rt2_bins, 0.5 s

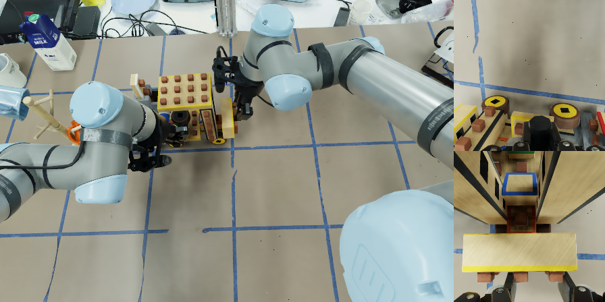R 623 -22 103, -1 25 -97, 100 4 0, 46. L 521 139 135, 26 -22 -94, -3 97 -23, 21. Camera 177 -20 802, 42 4 -91, -2 -100 -5

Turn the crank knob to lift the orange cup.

0 128 127 128 128 128 128 239 128 121 134 128 128 128 255
